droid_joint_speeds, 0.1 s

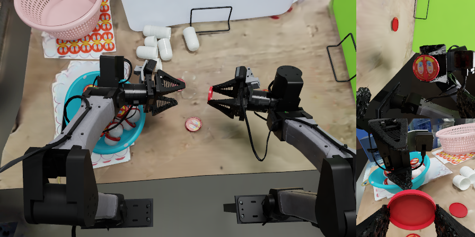R joints 1 83 33 22 -74 -14, 298 -60 176, 23 96 -14, 94 -26 -22, 48. L joints -4 91 52 -17 72 -40, 307 43 176, 9 -96 -26, 10 -25 96, 93. Camera 14 44 815, 33 0 -94, -3 -100 -1

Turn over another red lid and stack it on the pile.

[0.23, 0.36, 0.00, 1.03, 0.12, 0.56, 0.61, -0.06, 0.03, -0.55, 1.91, -0.10, -1.53, 0.00]
